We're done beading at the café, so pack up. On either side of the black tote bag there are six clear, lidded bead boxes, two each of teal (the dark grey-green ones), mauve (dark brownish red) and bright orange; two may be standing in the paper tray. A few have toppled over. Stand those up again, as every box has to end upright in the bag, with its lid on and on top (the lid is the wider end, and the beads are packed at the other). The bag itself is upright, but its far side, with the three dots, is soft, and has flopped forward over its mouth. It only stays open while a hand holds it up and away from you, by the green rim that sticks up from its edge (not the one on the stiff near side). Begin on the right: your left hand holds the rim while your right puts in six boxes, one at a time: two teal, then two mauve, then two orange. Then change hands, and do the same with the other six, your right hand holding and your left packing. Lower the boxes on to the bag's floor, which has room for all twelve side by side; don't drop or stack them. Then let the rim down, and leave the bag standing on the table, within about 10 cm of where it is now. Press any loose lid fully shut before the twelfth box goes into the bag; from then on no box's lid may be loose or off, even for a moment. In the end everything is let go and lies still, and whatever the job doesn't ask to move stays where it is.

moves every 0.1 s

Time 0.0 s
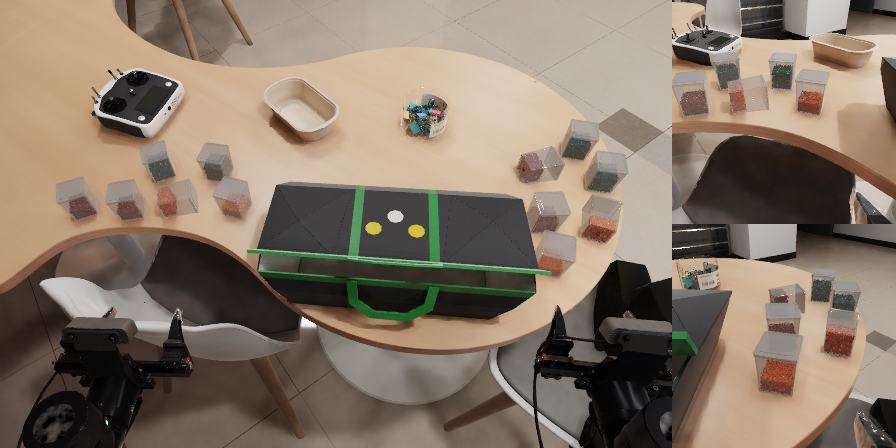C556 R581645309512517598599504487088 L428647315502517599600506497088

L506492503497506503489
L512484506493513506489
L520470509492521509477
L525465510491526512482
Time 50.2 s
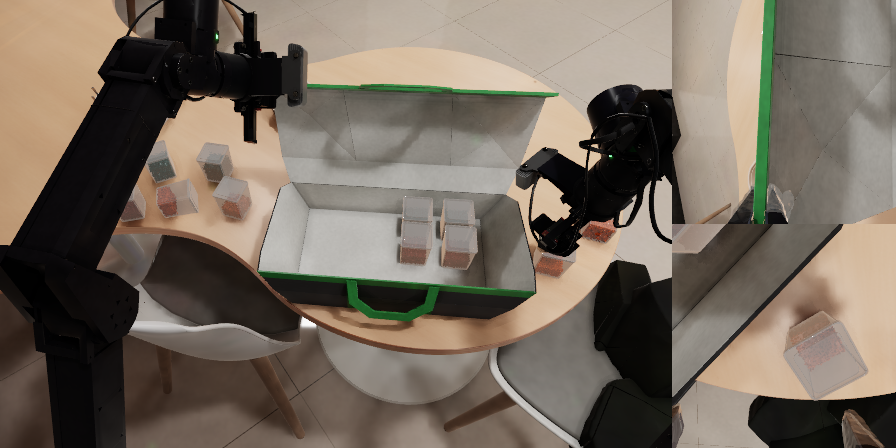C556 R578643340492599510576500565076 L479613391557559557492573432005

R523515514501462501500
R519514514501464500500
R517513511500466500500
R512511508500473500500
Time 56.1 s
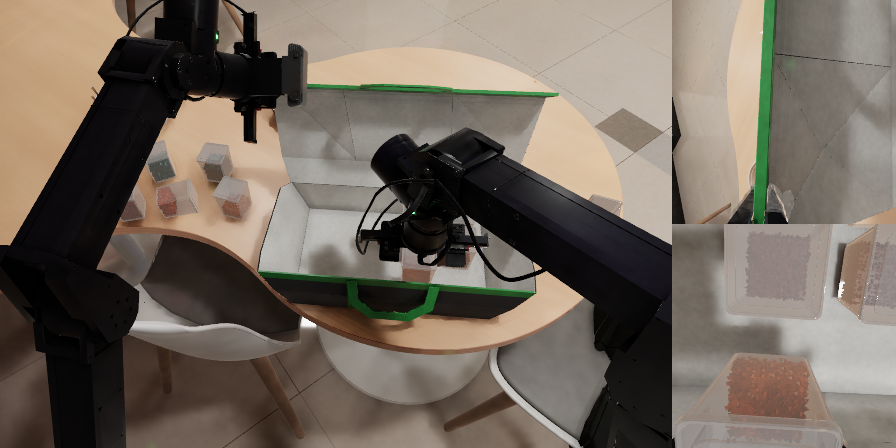C556 R526652335502599514599499488048 L479613391557559557492573432005

R501531509
R501536510501499500490
R500530507
R499523505
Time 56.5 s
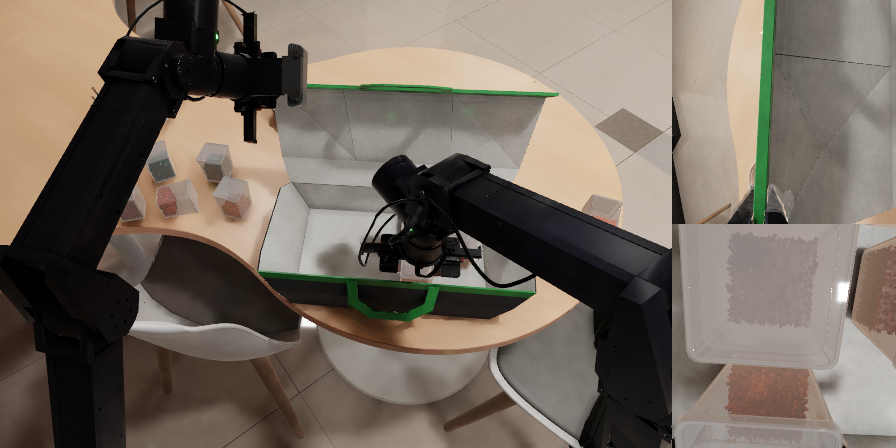C556 R527663337502599514599499489048 L479613391557559557492573432005

R499513504
R500508503
R501504502
R501504501
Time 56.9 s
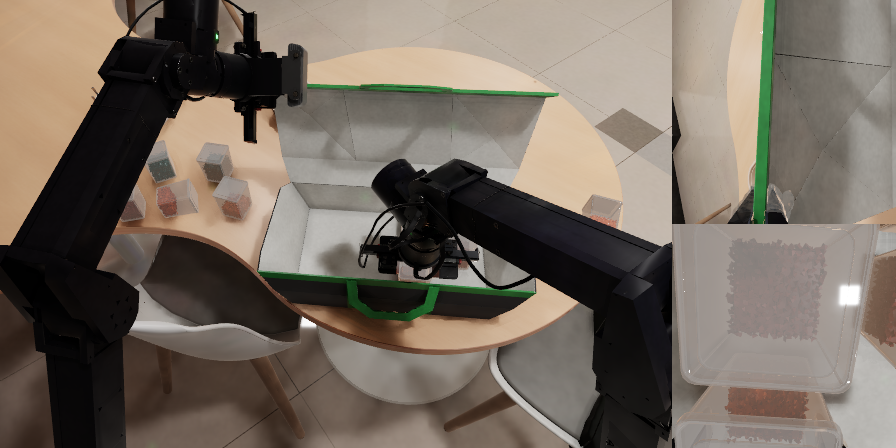C556 R526665338502599515599500489048 L479613391557559557492573432005

R501504500499500500514
R501504500499499500509
R501503500499499500506
R500503499
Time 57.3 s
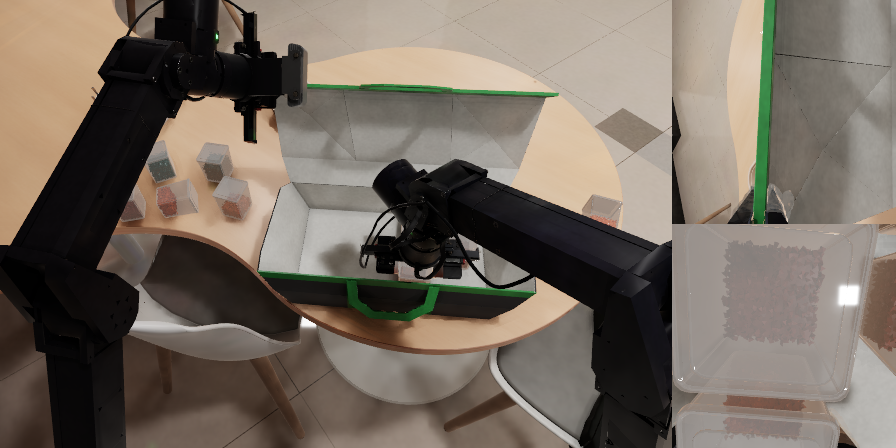C556 R527665338502599514599499489057 L479613391557559557492573432005

R499502499
hold
R500485499501500500507
R502470499501500500507
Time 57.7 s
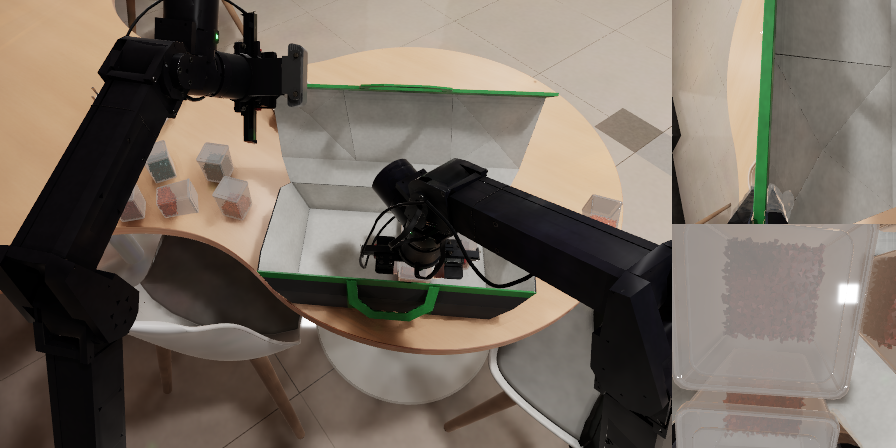C556 R527663338502599514599499489061 L479613391557559557492573432005

R503460500504500500509
R504460500506500499506
R519466503509500498507
R534470507513501498505
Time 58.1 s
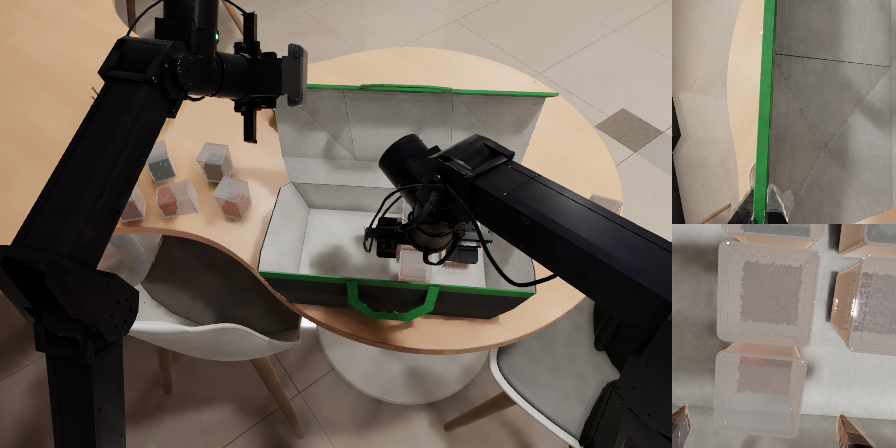C556 R530650338502597522600500490071 L479613391557559557492573432005

R552476514514501497505
R562480520514502497500
R565487521508503498500
R564490521503504499500
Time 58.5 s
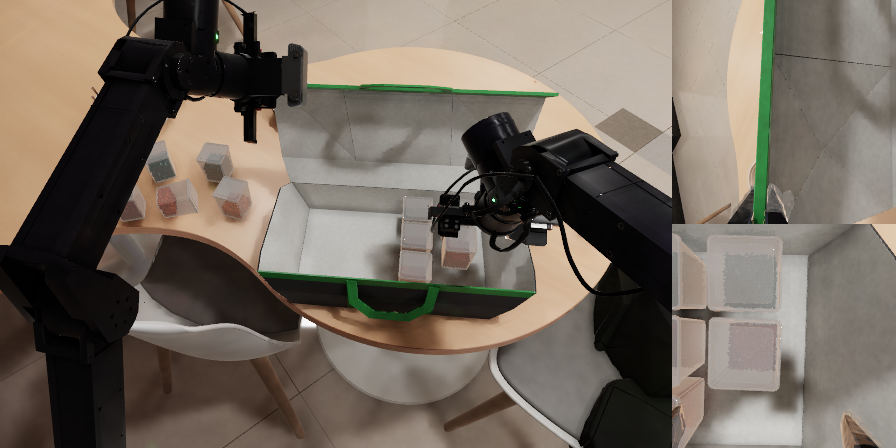C556 R554644345506594534599500484075 L479613391557559557492573432005

R563496521497504500500
R562499520494504501500
R561506518491505502500
R561509517490506502500
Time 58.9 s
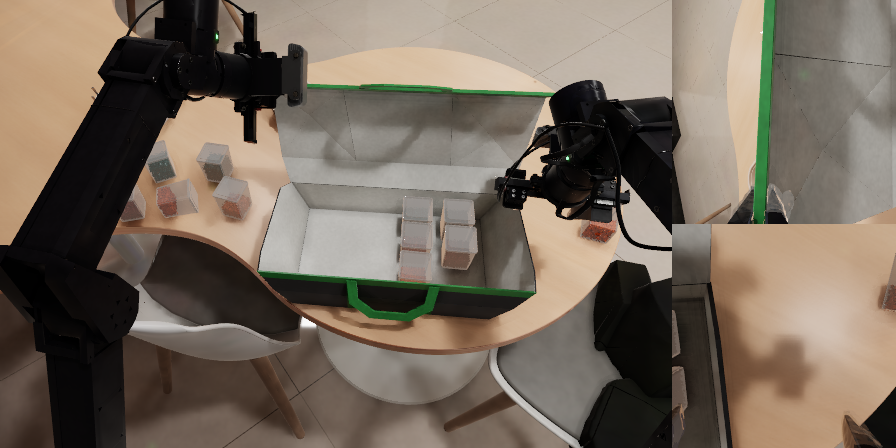C556 R578645354507596526597499476075 L479613391557559557492573432005

R560512517489507503500
R560514517489507503500
R555515515489506504500
R550515513490506504500
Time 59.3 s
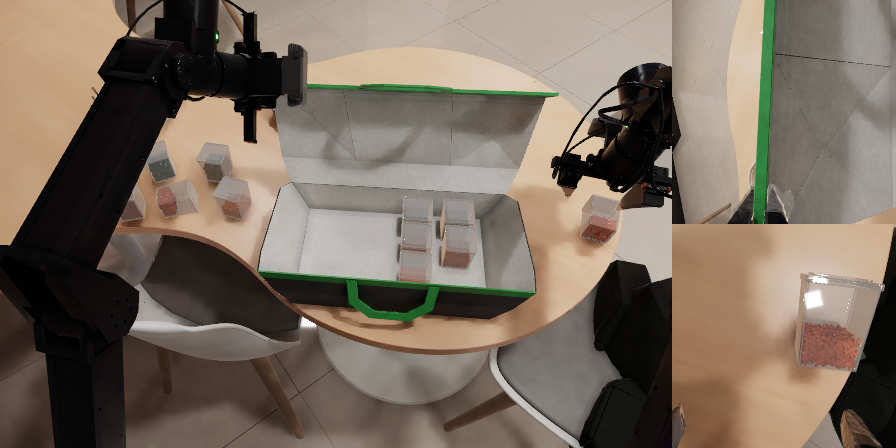C556 R602651362506599513594499465075 L479613391557559557492573432005

R537512508492505504500
R528510505493504503500
R513504501496501502500
R501501498
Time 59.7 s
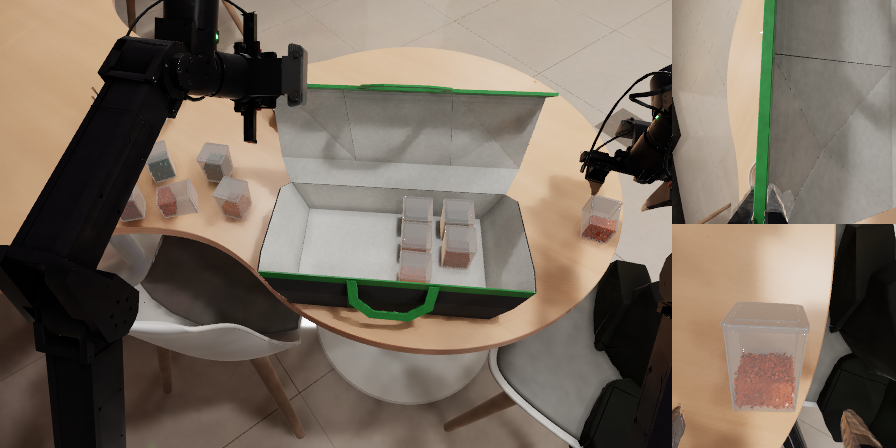C556 R613655364504600506592498461075 L479613391557559557492573432005

R497497498
R498497499
R498498499
R498498499
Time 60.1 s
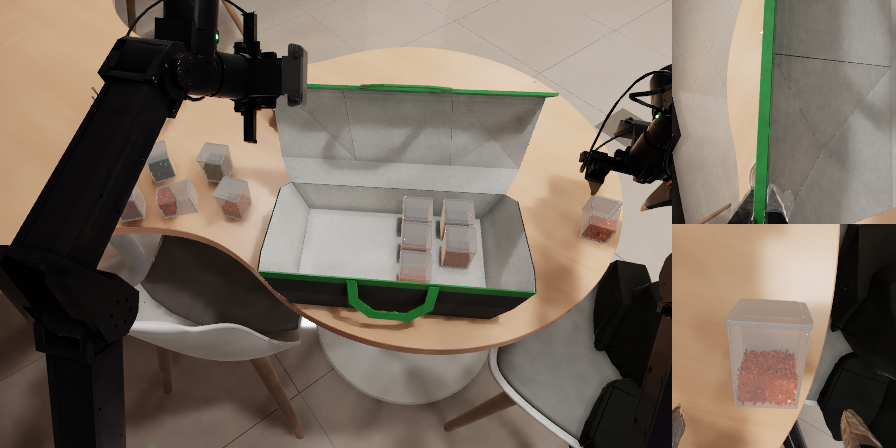C556 R613654364504600506592499461075 L479613391557559557492573432005

R499498499
hold
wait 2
R500512501498500501500
R501525502495500502500
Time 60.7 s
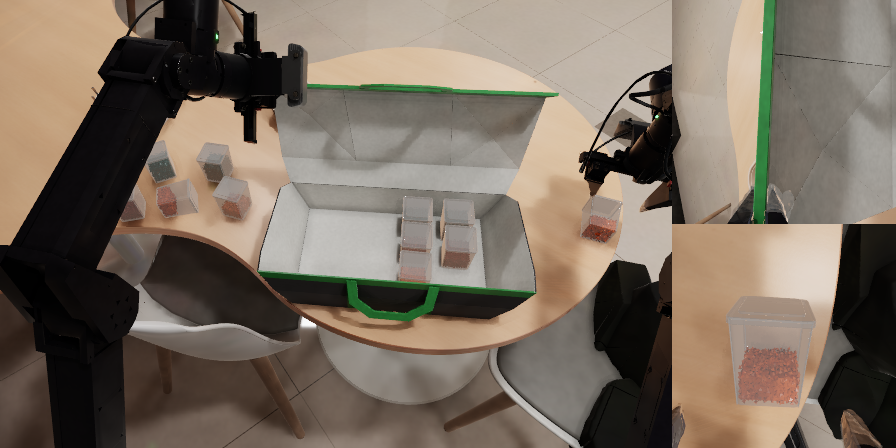C556 R612656364503600505592499461075 L479613391557559557492573432005

R503537506495500502500
R504542508495500502500
R504533510
R503526510
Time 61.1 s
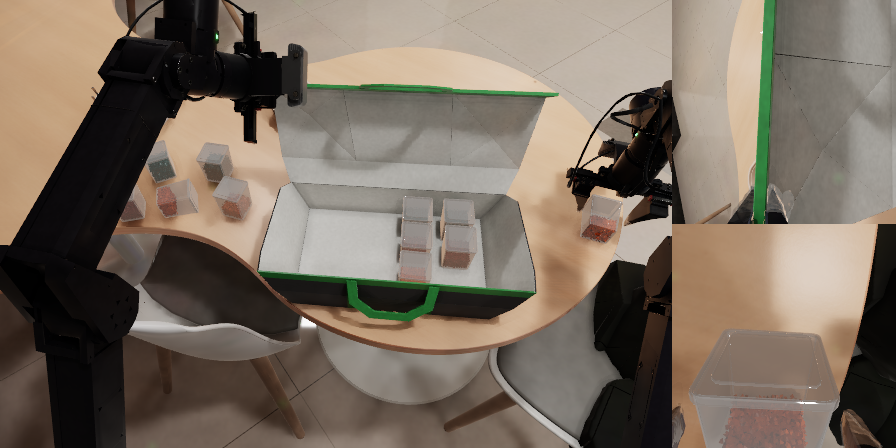C556 R613669367501600499592499462075 L479613391557559557492573432005

R502515507500500500484
R502509504500501500484
R501505501500501500467
R500504501500500500475
